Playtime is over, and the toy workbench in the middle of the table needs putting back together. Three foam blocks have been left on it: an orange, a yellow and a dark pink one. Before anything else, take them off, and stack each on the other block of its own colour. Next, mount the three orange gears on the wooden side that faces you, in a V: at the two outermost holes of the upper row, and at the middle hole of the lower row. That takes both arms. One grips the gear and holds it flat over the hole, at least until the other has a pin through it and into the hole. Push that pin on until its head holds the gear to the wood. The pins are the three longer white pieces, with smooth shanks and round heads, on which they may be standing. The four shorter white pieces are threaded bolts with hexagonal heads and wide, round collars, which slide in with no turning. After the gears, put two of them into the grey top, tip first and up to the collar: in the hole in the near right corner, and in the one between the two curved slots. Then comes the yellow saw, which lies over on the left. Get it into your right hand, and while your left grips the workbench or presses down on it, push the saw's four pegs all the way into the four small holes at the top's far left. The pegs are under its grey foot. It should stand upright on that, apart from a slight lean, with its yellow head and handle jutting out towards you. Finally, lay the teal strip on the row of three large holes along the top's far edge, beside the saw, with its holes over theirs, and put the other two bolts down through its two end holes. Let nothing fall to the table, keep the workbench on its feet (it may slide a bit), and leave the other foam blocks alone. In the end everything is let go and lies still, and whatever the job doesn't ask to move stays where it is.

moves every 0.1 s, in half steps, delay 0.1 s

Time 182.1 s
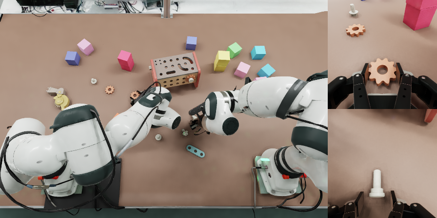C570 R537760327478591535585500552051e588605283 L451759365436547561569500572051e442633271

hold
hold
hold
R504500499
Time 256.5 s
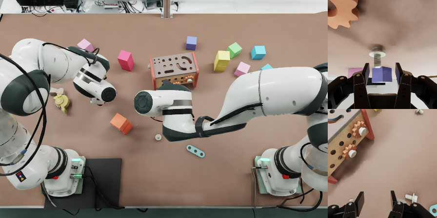C570 R505719330529591530572500431051e591604287 L388752385448565556425498434050e398604303

L503526516503502495500
L503526516
L502524512
L501518510
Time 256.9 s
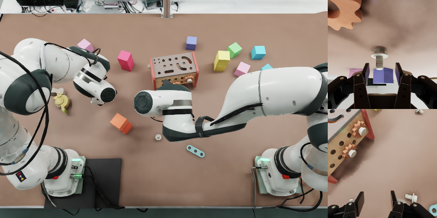C570 R505719330529591530572500431051e591604287 L389753386450565557425500434050e399604304

L500512506
L501504504
hold
L501492497
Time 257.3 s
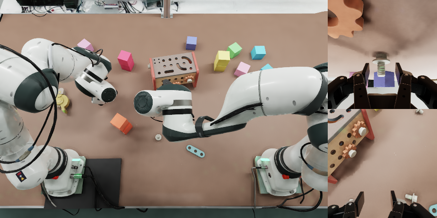C570 R505719330529591530572500431051e591604287 L389756388450565557425500434050e401607306

L501492497
L501492496
L501492496
L501492496
L501492496
L501492496
L499494496
L498496494
L496498493
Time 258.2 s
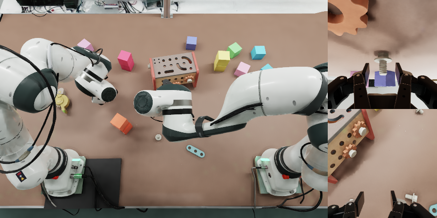C570 R505719330529591530572500431051e591604287 L389755388451565557425501434050e401606306

L496500495
hold
hold
hold
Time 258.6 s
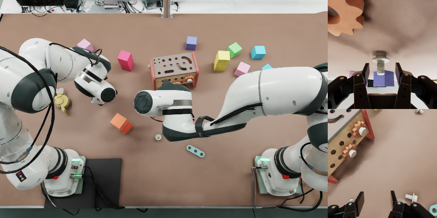C570 R505719330529591530572500431051e591604287 L389755387450566557425500434050e400606305

hold
L501500502498502501460
L501500502498502501460
L501500502500502500460
L501500502500500500466
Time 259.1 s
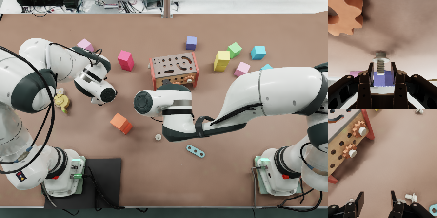C570 R505719330529591530572500431051e591604287 L389755387451566557424500435019e400606305

L500500500500500500481
L500500500500500500488
L500500500500500500488
L500500500500500500488
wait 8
L504470505496500495490
L506440511491500490490
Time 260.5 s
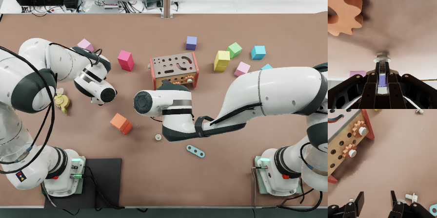C570 R505719330529591530572500431051e591605287 L389755387451566557424500435012e399605305

L512438523481498479490
L514446531472496467490
L514462537466494459490
L515476546465494457490
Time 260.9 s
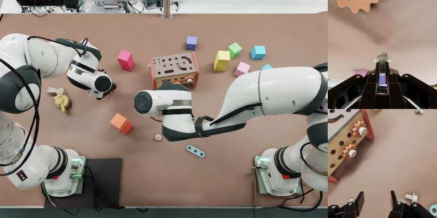C570 R505719330530591530572500431051e591605287 L392747391460578548424502435012e391601302

L517486551466494459490
L522494554466496461490
L528500548469496464490
L530506534476498472490
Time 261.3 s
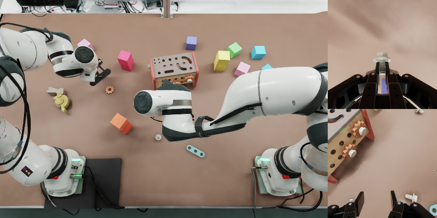C570 R505719330530591530572500431051e591605287 L393744398478592531426505432012e383599303

L535506535474498471490
L540510527471496468490
L545512523463496464490
L552516511460494462490
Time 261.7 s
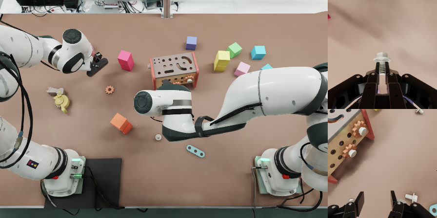C570 R505719330530591530572500431051e591605287 L396742402494598519428509431012e379600305

L561522501458494461490
L576530482455494460490
L588536467455496458490
L596540452457496459490
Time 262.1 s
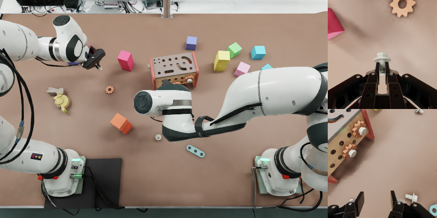C570 R505719330530591530572500431051e591605287 L401741400510600502430508429012e376601308

L599540443459496459490
L586536449466496467490
L585534445467496469490
L586530441467494469490
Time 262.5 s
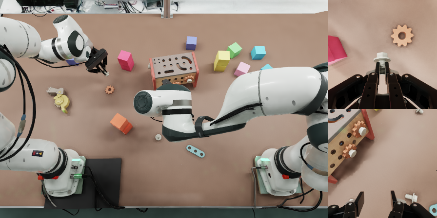C570 R505719330530591530572500431051e591605287 L412744390527595484432507427012e375603312

L592528432466494467490
L593528430466494467490
L594528425466496467490
L593528424466496467490
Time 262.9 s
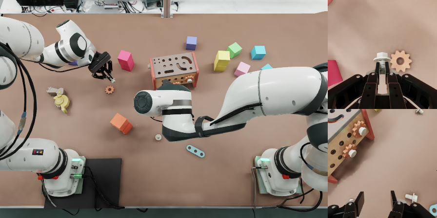C570 R505719330530591530572500431051e591605287 L422747380539588472434505425012e374605315

L574524444472496473490
L574522444472496473490
L579520439472494471490
L588518429469494468490
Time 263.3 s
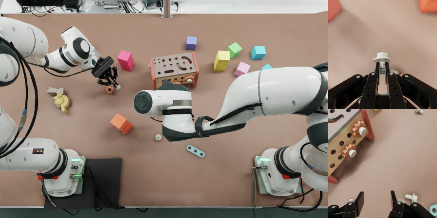C570 R505719330530591530572500431051e591605287 L429749371547580463434504425012e374607318

L573516445475494475490
L574518442473496475490
L574516442473494475490e476542548
L576512442472494473490e474544548
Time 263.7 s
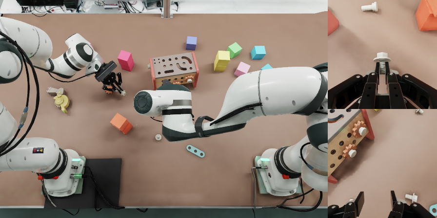C570 R505719330530591530572500431051e591605287 L436751363554571455435502424012e373610322

L571512447474494473490
L558508460478494478490
L550514471481494481490
L546516481484494484490
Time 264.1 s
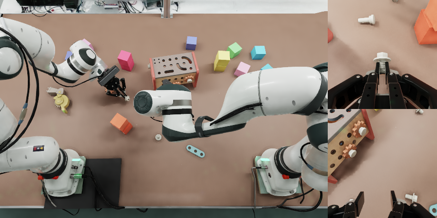C570 R505719330530591530572500431051e591605287 L441753357558564450435500424012e371613326

L546516485487494485490
L545516490489494485490
L544516494489494487490e478540537
L545516496489494487490e474542538
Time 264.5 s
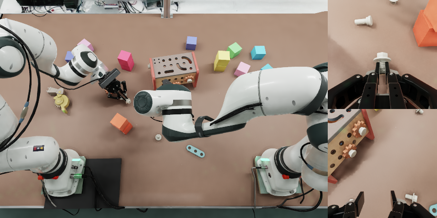C570 R505719330530591530572500431051e591605287 L442756354560561448435500424012e370616328

L542512501492494488490
L537514503492494490490
L533514504493496492490
L530514503494496494490
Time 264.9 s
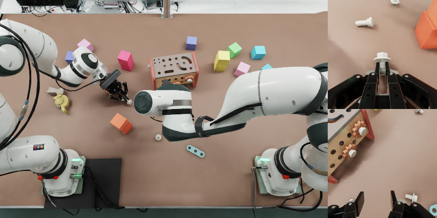C570 R505719330530591530572500431051e591605287 L444757353562559448436500423012e368618330

L530514503494496494490
L530512503496496493490e480530523
L530510503496496493490e480528523
L528508501496498493490
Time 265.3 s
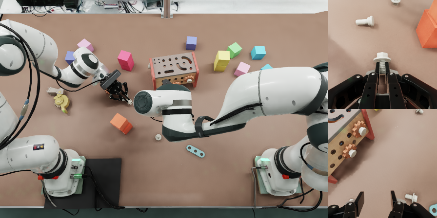C570 R505719330530591530572500431051e591605287 L444758354562559448436500423012e368619331

L527506500494498494490
L527506500494498496490
L525506500494498496490
L518506503
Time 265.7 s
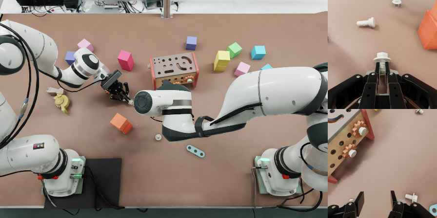C570 R505719330530591530572500431051e591605287 L446758354563557448436501423012e366620332

L509504503
hold
hold
L496498499
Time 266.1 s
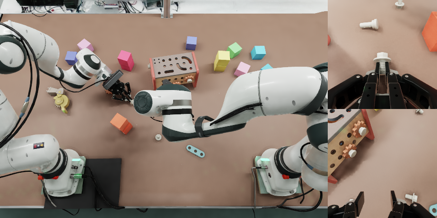C570 R505719330530591530572500431051e591605287 L448759354565555447437501423012e365623334

L496498499499500503532
L496498499501500502532
L496498499501500502532
L497498499501500502522
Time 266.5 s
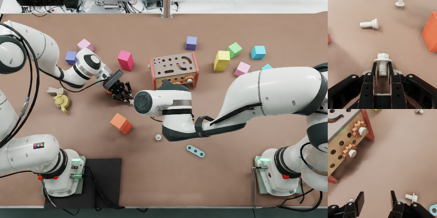C570 R505719330530591530572500431051e591605287 L448759354565555447437500422034e365623334

L497498497501500502510
hold
L497498497
L497498497
L497498497
L497498497
L497498497
L497498497
L497498497
hold
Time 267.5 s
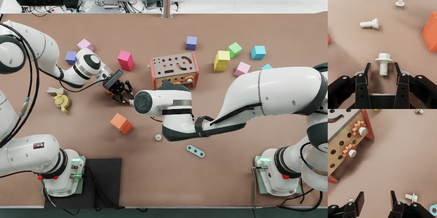C570 R505719330530591530572500431051e591605287 L448759354564556448437500422044e366622334

hold
hold
hold
hold
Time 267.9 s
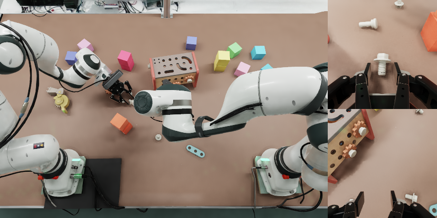C570 R505719330530591530572500431051e591605287 L447759354564556447437500423044e366622333

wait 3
R475518502 L490484509
R453536503 L477468520
R430552504 L466454526499500498500
R414568507 L448448534496502495534
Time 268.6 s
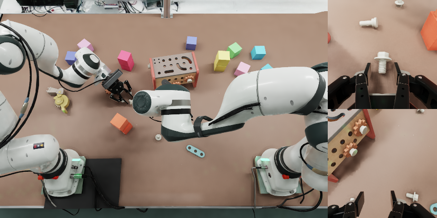C570 R503720330529591530572500431051e589606288 L446758355564557448437500422044e366621332

R406576509 L435450538494504494534
R406578514 L425458541493506492533
R406574516 L420470545491506490522e444520510
R407572518 L418480546491506490510e440532517
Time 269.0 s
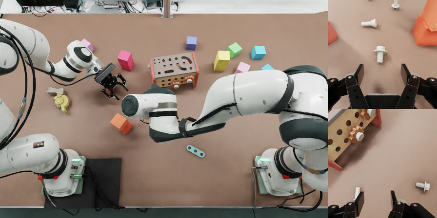C570 R490730329529592528572498431051e578617291 L435751361564556447436500423078e362618329

R411564518506502498500 L422488546490506489500
R430550518506502498500 L445496537492504488500
R439542518506502498500 L456502533492504488500
R447536517506500500500 L465506528492504488500
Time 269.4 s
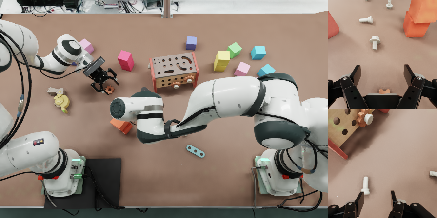C570 R481737330530591528572498430051e570626293 L425748366564554445435499424078e357619330

R453532517506500500500 L468506525492506488500
R459528515506500500500 L470506524492506490500
R465526516506498498500 L472506524494504489500
R469524514506498498500 L477506520494504489500e463540521
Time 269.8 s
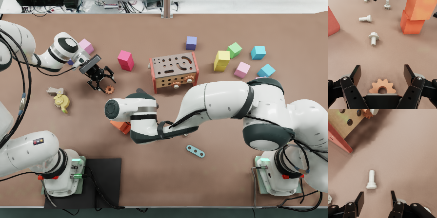C570 R475741330529592528571498430051e565633293 L420748369564552443434499425078e355622331

R473522515506498498500 L478506516495504491500e462540519
R475520514506496498500 L480504515494504489500
R477520514506496498500 L484502516494502489500
R477518514506496498500 L486500515494502489500
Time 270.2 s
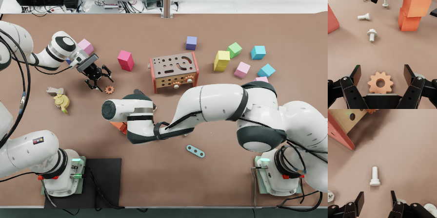C570 R472744331530591528571499429051e563638293 L416748370564551442434499425078e352624332

R481516513506496498500 L492502513495502491500
R485512513506496498500 L497502509495504491500
R492510513504496499500 L501502508495504491500
R494508513503496497500 L500502506496502493500
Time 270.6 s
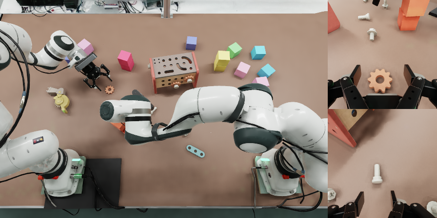C570 R470745331529591528570499429051e561641292 L415748371564550442433499425078e351625333

R495506512503496497500 L502504506496502493500
R495506510503494497500 L502504506496502493500
R496506506 L502504506496502493500
R497504503 L500504506498500494500
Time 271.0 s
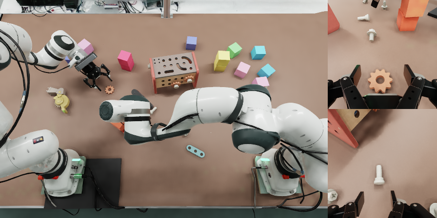C570 R470745332530591530571499430051e561642292 L415748371564548440432499426078e350626333

L499502504
hold
L499496498
L501496497
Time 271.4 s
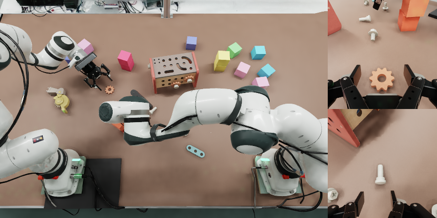C570 R469746332530590530572499431051e560643292 L415749372566546440433500426078e348629335

L501496496
L499496496
L497498497
L497498497
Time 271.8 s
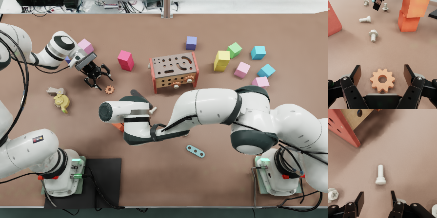C570 R469746332530590530572499431051e560643292 L415749373566546440433500426078e348629334

L497498497
L497498497
L497498497
L498500494
L498502494
L498502494
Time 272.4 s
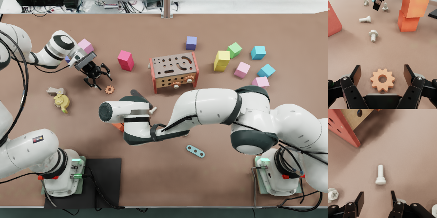C570 R469746332530590530572499431051e560643292 L415748372565547440433500426078e348628334

L499504498
L500504500
L501504502
hold
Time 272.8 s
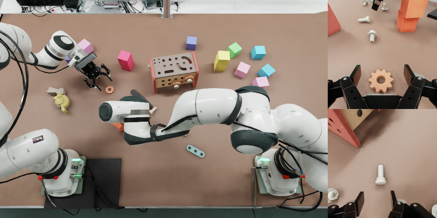C570 R469746332530590530572499431051e560643292 L415748372565547440432500426078e349628334

hold
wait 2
R511522503 L503522501500502500500
R519542506 L506542498
R517540507 L506542498
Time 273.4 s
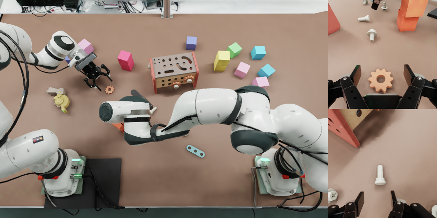C570 R471747332531590530572498431051e560643292 L415749372564548440432499426078e349628334

R514544510 L508552498
R511542513 L506552500
R504534511 L505546503500502494500
R502532512504502505500 L504536505500502494500e476544518
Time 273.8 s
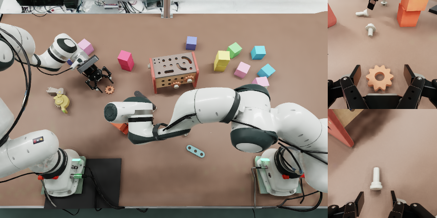C570 R474753334532590529572497431051e561643293 L415755370564548440432498426078e350630336

R499530511504502505500 L504528507500502494500e476540516
R497526509504502505500 L506520511500502494500
R497526509504504505500 L508514512500500494500
R495526510504504505500 L509512514500500494500
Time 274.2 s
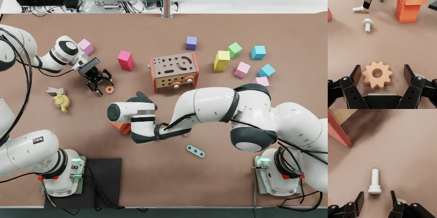C570 R475756335531590529573497431051e561643294 L415758370563549439431498427078e349632337

R495524510504504505500 L508512512500500494500
R492524509504504505500 L508514512499500492500
R492522509504504505500 L508512512499500492500e470536510
R490522508504504505500 L510512511498498492500
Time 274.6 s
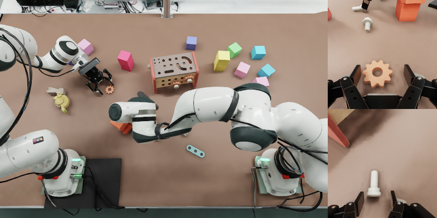C570 R476757335532590529573497431051e561643294 L415758370562549439431498428078e349632337

R490520508504504505500 L510510511498498492500
R490520508504504505500 L510508511498498492500
R487518506504504505500 L508506512498498494500
R487518506504504505500 L508506512
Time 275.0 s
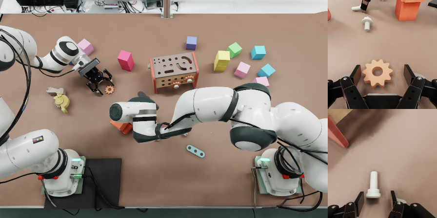C570 R477758336532590529573497431051e561644294 L415759370563548439430500428078e347635338

R487516506504504505500 L507504508
R487516506504504505500 L503502503
R487514506504502505500
R490508503 L501496497
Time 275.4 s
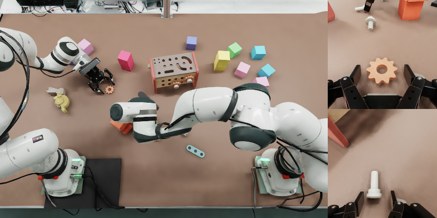C570 R476760336531591530572498431051e561644294 L416760372565547440432500427078e345637338

R492504502 L499496496
R494498502 L499496496
R496496501 L497496497
R496496501 L497496497
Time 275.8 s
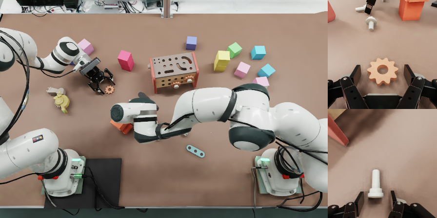C570 R475761336530591530572500430051e560645294 L416760372565547439431500427078e345637338

L497496497
L497496497
L497496497
L497496497
L497496497
L497498497
hold
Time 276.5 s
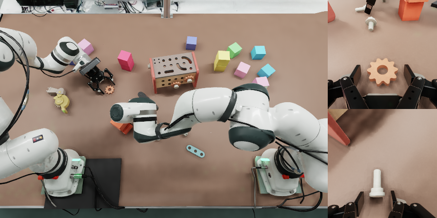C570 R475760337529591530572500430051e560645294 L416760372564546439431500427078e345637338

hold
L499502496
L499502496
L499502496
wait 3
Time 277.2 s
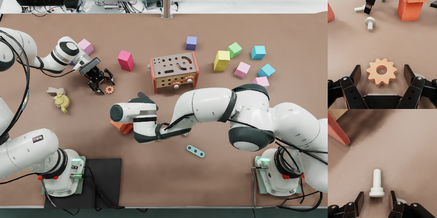C570 R475760336530591530572500430051e560645294 L416760371564547439431500428078e345637338

hold
hold
R500500500500500500460 L503500501500500500460
R499500498500500500460 L503500501500500500460
R499500498500500500460 L503500501500500500460
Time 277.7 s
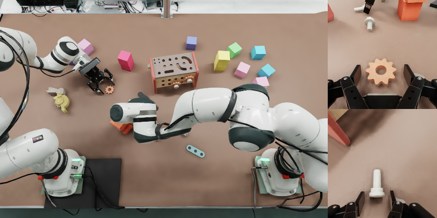C570 R475760336530591530572500430033e560645294 L416759371564547439431499428062e346637338

R499500498500500500468 L501500502500498500460
R500500500500500500475 L501502502500498500460
R500500500500500500475 L500502500500498500460
R500500500500500500475 L503502501500498500460
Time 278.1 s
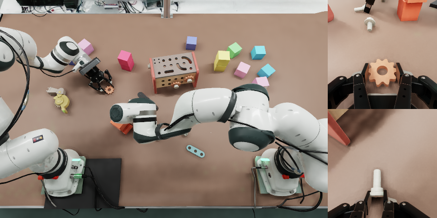C570 R475760336530590530572500431025e560645294 L416759371564547439431499428051e346636338

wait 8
R500482500 L503484501
R500466500 L501466502
R502448499 L500450500
R504436499 L500434500
R500418506489498506490 L500442500
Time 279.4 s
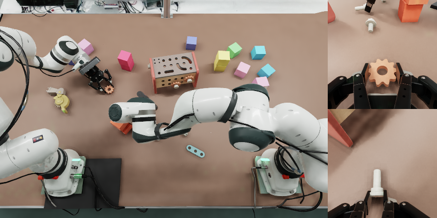C570 R474757337530590531571501430025e561643294 L416757372564548440432499427051e346634337

R499406515478496511490 L501452497
R497400522470496516490 L501466496498502494490
R505424515473498513490 L503474495496502493490
R504426513470496516490 L504478494496502493490
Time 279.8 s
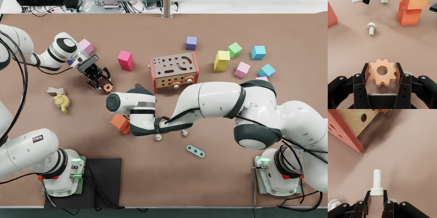C570 R471744342524594526572500431025e564638296 L415753372563550440432499427051e347630335

R502428506468494519490 L503480497496502493490
R499420503465492522490 L504482501498502494490
R502436499472494517490 L503488503
R504428501473492519490 L501494504e485508499
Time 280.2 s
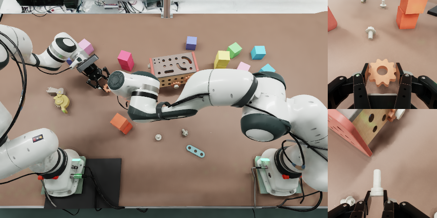C570 R470735345518597516574498433025e568634300 L416751371564547439431499427051e346630335

R504424499472490524490 L501498504e487508500
R500414500469488527490 L499502504
R504402505468486529490 L496508501
R506396506470484531490 L496512499
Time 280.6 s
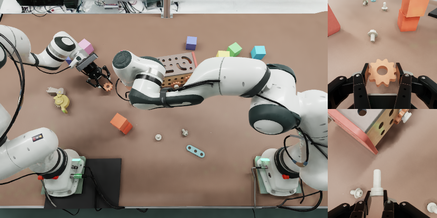C570 R468725348508600506577498436025e573629303 L416749372565547440432500427051e345630334

R508402504473484532490 L497510499
R508402499475482533490 L500508500
R511402496476480535490 L501504504
R512414492479482532490 L499502504
